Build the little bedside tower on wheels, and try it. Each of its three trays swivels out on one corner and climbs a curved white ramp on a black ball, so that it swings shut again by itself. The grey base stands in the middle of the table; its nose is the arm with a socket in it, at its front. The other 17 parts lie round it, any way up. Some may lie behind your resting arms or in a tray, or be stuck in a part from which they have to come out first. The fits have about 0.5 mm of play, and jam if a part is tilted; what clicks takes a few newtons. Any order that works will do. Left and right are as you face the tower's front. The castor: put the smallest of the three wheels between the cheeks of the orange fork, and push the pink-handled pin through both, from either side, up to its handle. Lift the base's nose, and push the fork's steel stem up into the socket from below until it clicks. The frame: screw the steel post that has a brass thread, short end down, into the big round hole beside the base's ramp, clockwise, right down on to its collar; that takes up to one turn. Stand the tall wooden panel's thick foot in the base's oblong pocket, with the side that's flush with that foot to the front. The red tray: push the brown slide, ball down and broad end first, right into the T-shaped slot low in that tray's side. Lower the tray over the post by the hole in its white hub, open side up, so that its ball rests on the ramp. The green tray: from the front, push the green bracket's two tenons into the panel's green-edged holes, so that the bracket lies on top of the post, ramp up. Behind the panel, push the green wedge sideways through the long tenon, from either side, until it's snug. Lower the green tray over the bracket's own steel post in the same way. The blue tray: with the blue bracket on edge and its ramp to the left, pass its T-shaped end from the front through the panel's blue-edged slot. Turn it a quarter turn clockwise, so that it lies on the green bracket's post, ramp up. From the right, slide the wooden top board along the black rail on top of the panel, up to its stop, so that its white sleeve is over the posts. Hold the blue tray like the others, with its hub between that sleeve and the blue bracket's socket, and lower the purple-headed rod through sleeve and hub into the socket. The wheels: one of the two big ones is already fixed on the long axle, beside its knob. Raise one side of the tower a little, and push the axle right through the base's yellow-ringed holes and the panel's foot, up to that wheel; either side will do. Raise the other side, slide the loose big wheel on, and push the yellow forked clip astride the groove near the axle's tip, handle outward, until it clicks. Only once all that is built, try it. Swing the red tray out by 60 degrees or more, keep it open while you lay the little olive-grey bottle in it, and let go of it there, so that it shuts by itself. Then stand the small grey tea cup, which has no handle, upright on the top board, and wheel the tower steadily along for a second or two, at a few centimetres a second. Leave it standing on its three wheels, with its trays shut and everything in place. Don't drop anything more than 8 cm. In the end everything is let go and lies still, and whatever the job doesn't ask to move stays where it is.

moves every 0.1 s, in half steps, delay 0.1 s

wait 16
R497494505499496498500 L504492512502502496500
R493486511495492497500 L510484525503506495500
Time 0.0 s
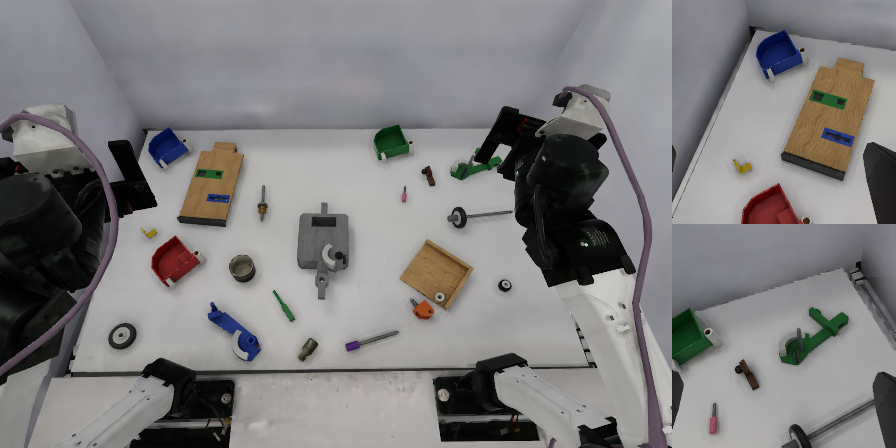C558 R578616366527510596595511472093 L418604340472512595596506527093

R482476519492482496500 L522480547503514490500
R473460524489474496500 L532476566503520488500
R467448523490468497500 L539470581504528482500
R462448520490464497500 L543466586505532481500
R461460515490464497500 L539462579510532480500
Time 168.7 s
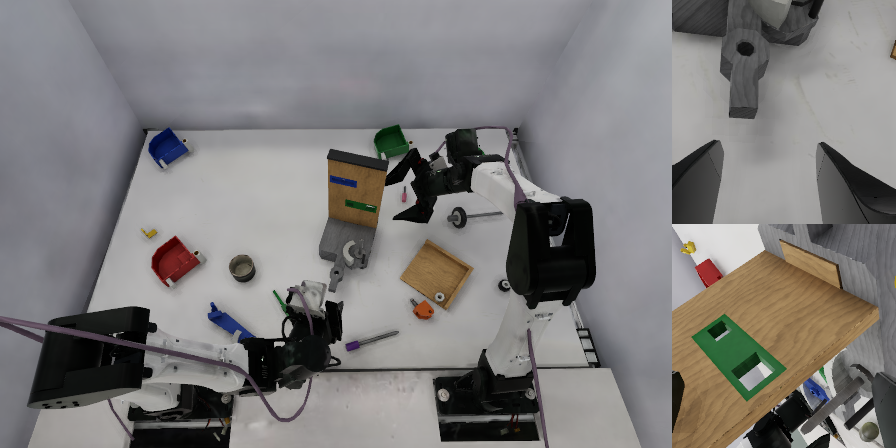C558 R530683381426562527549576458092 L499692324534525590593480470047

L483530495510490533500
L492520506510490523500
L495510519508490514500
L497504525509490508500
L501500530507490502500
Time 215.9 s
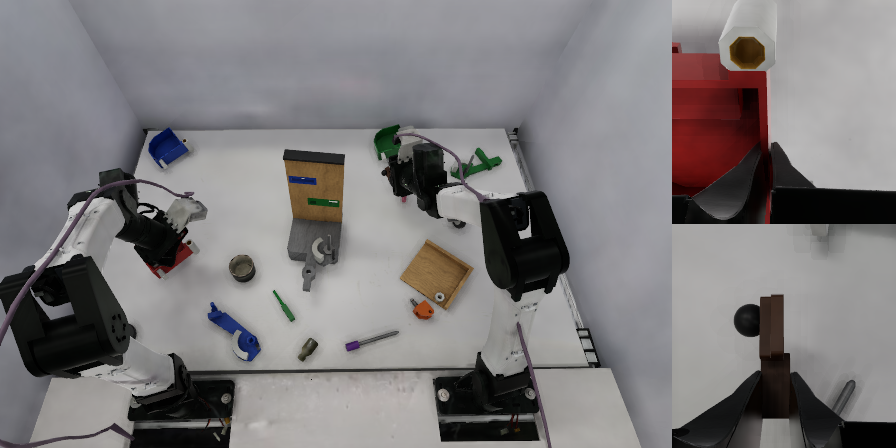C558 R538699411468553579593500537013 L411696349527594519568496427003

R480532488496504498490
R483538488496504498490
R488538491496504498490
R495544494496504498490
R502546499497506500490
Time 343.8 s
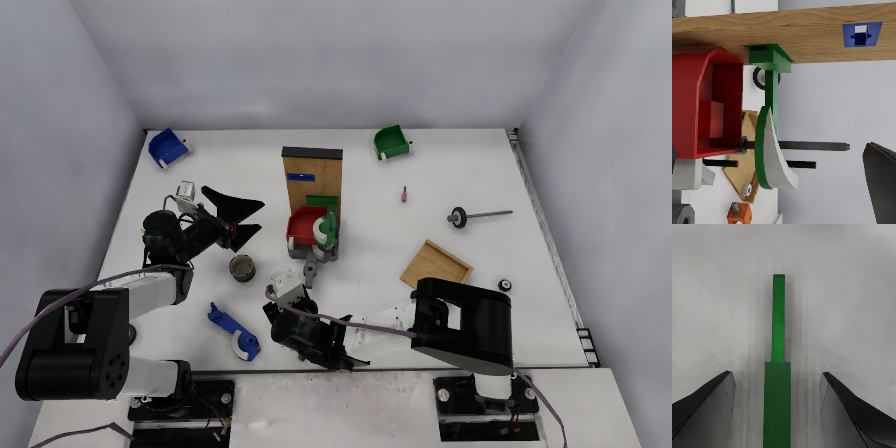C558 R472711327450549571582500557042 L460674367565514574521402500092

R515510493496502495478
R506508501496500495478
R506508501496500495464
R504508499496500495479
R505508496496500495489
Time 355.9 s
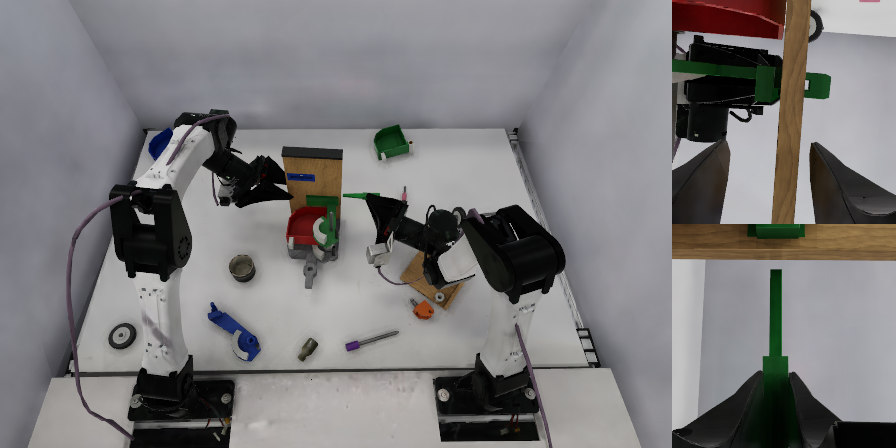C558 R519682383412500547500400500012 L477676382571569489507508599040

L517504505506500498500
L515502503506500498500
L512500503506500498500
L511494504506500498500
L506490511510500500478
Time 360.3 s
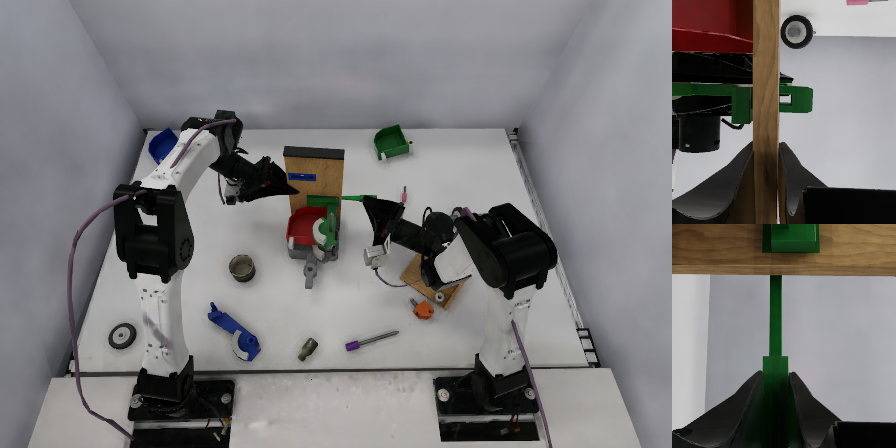C558 R517684382411499546501400500012 L479678384571570493507502600010

R497492500 L500494500
R499494498 L498494501
R499494498 L498494501
R499494498 L500494500
R499494498 L502494499
R499494498 L502494499
R500494500 L500494500
R499494498 L500496500
R499494498 L500494500
R499494498 L500494500
R500494500 L500494500
R500494500 L500496500
R499494498 L502496499
R499494498 L502494499
R499494498 L502496499
R500496500 L500496500
R499494498 L500496500
R499492498 L500496500
R499492498 L502496499
R499492498 L502496499
R499494498 L502496499
R500496500 L502496499
R500496500 L502496499
R500496500 L502496499
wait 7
R499496496501496502490
R497494492503492500490
R497494492503492500490
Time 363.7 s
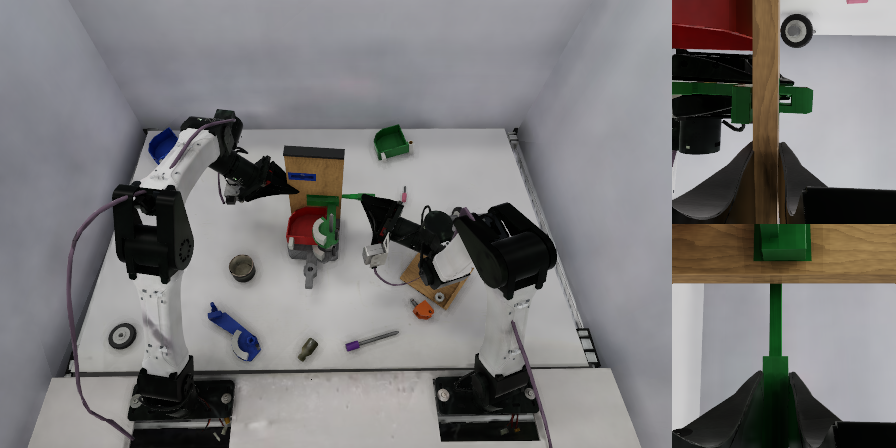C558 R516683382411498545502400500012 L479678384571570494507502600010

R498494494503494500490
R498496494503494500490
R498498494
R497498492
R497498492
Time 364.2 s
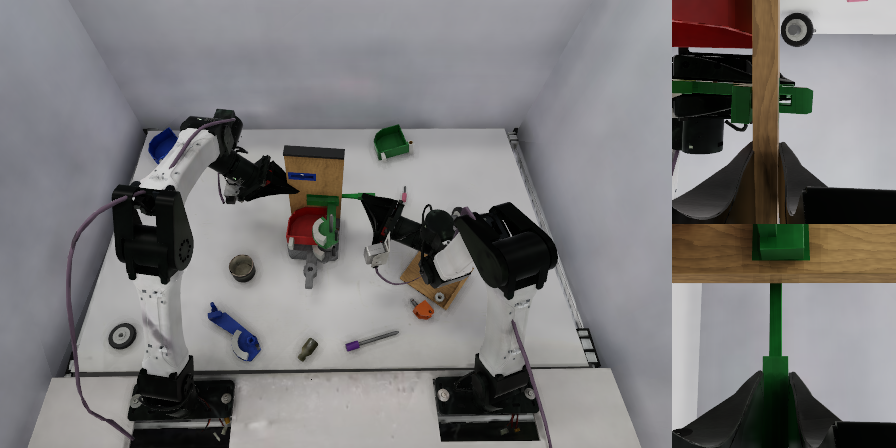C558 R516682382410498544502400499012 L479677384571570494507501600010

R495498494
R495498494
R497498492
R498498494
R495498494
R495498494
R497498492
R497498492
R495498494
R495498494
R497498492
R497498492
R495498491
R494496489
R494496489
R494496489
R495498491
R498498494
R498498494
R498498494
R495498494
R495498494
R496498495
R498498494
R496498495
R496498495
R496498495
R496498495
R496498495
R496498495
R496500495
R495498494
R495498491
R495498491
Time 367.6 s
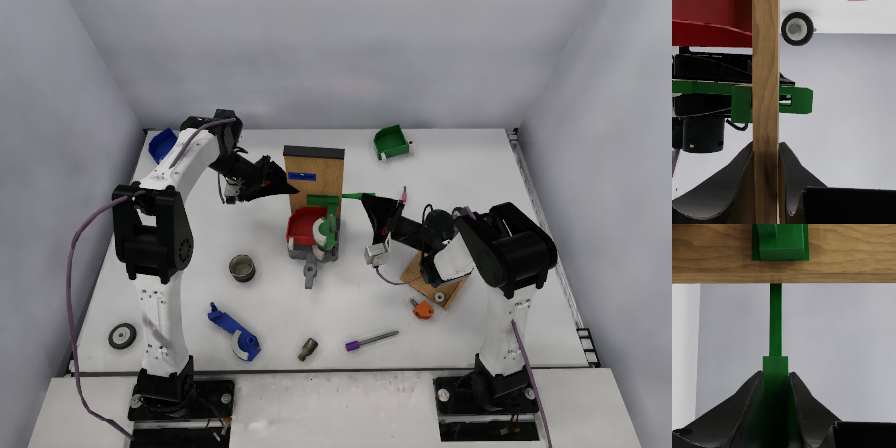C558 R516682382410497543502400499012 L479677384571570494507501600010

R495498491
R495500494
R496500495
R496500495
R496500495
R496500495
R496500495
R496500495
R496500495
R496500495
R496500495
R496500495
R498500497
R498500497
R498500497
R498500497
R498500497
R498500497
R498500497
R498500497
hold
R496500495
R498498494
R498498494
R498498494
R498500497
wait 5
R498498497502504499490
R496496495502508496490
R496496495500508497490
R496496495500508497490
R498498497500506497490
R498498497
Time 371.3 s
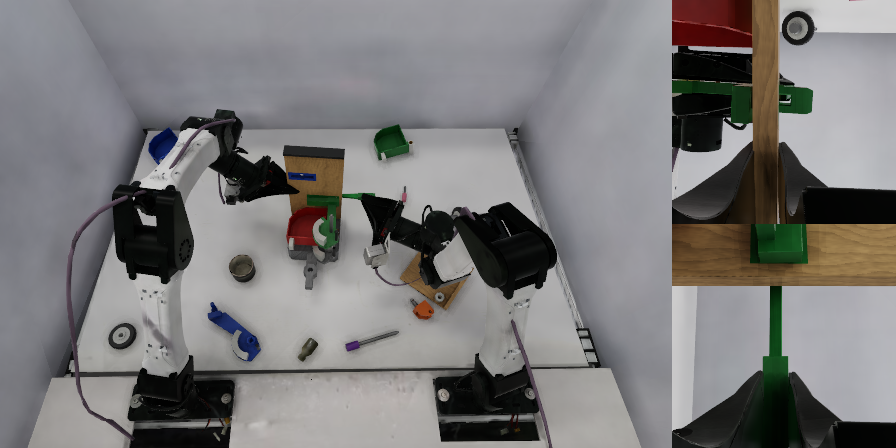C558 R516682382410497544502400498012 L480677384571570493507502600010

R498498497
R498498497
R498498497
R498498497
hold
hold
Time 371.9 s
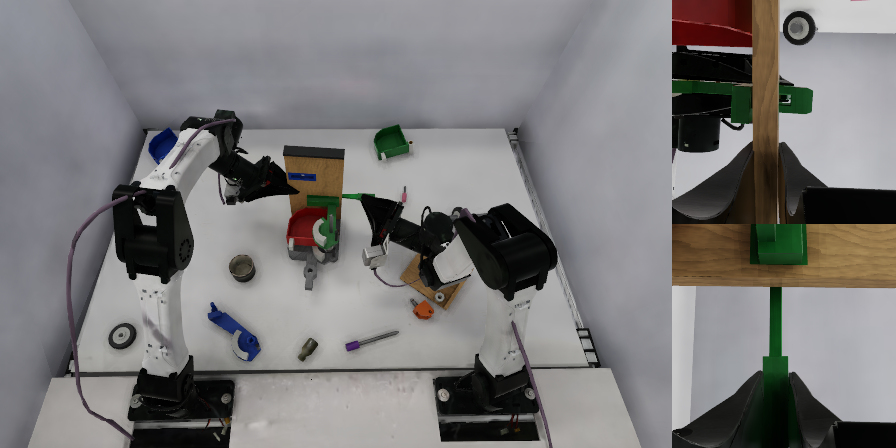C558 R516682382411497546502400497012 L480677383571570493507502600010

hold
hold
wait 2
R497500500
R494500499
R492500499
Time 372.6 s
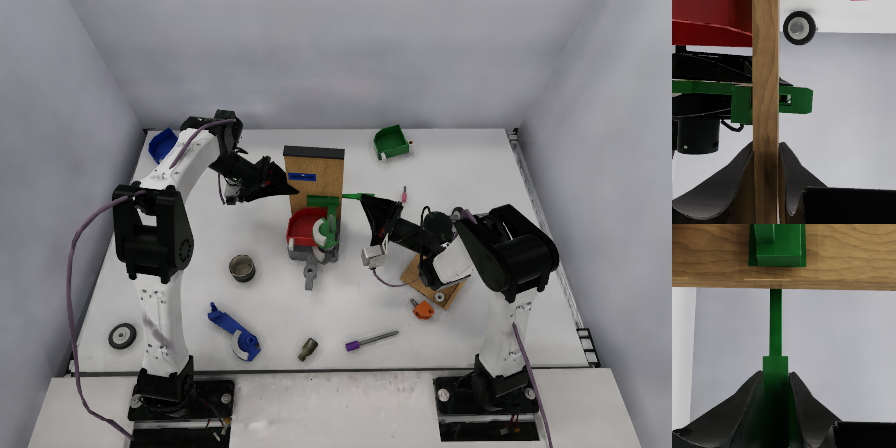C558 R515681381411498546501400497012 L480677383571570493507502600010

R487500500
R489500499
R492500499
R493502498
R493502498
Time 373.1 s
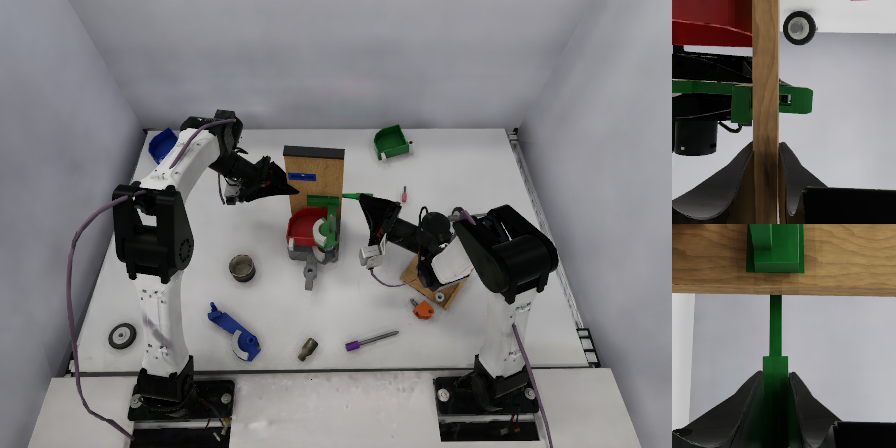C558 R514681381412498547501400497012 L480677383571570493507502600010

R494502499
R494502499
R494502499
R494502499
R494502499
R494502499
R494502499
R494502499
R494502499
R494502499500498503490
R496504501501496504490
R497502500501496502490
R496500501502494499490
R497502502502492499490
R497502502500490500490
R498504501501490502490
R501506502502492506490
R502506499503494508490
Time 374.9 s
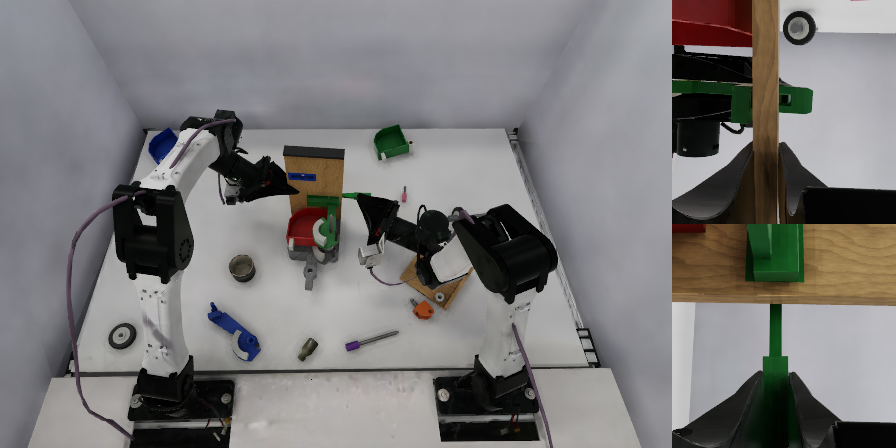C558 R513681382411498545501400497012 L480677383571570493507502600010

R502506499502498509490
R503502498499502506490
R503502498498504501490
R503502498500502500490
R503502498499498498490
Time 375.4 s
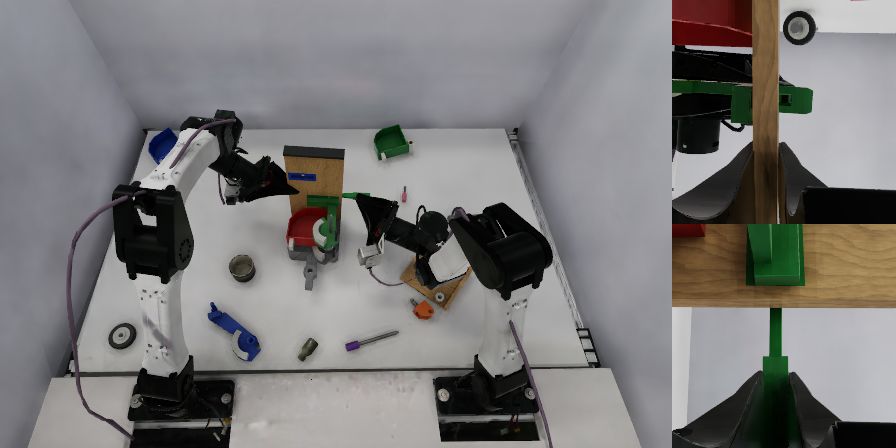C558 R513681382411496545502400496012 L480677383571570493507502600010

R504502499
R504502499500498500490
R503502498
R504502499
R504502499
R504502499
R504502499
R504502499
R503502498
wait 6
R502502496
R502502493
R502502493
R503502490
R503502490
R503504490
R503504490
R503502490
R503502490
R503502490
R503502490
R503504490
R503502490
R503504490
R503502490
R503502490
R503502490
R501502489
R502504486
R502504483
R501504482
R500502484
R499502486
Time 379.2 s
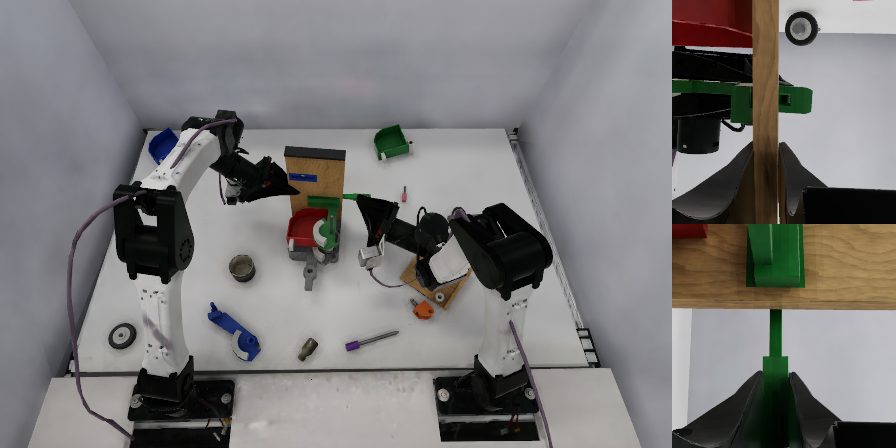C558 R513681381411496544502400496012 L480678383571570493508502600010

R500502487 L498498504
R499500488 L498498504
R499500488 L498498504
R499500488 L498498504
R497500487 L498498504
R499500488 L498498504
R499500488 L498498504
R499500488 L498498504
R499500488 L498498504
R499500488 L498498504
R499500488 L498498504
R493500491500496500490 L503498500
R488500494500494500490 L506496498500502497491
R481498492500492497490 L510494497
R474496490501492494490 L512492496501502494491
R469496489499486493490 L516492495501504494491
R466496489499482493490 L518490494499504493491
R462498487499480498490 L522488493501504492491
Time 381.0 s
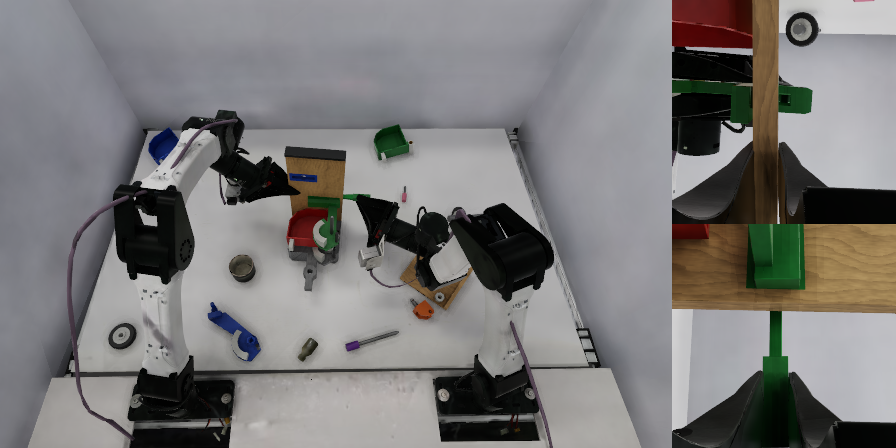C558 R513681381410497544501400496012 L480678383571570493508502600010

R459500484500480503490 L524486491500506490491
R457502481499482506490 L528484491500506490491
R453502476501484507490 L528482491501506489491
R451500473501488504490 L527482492500506487491
R449498471500492503490 L527484492501506489491
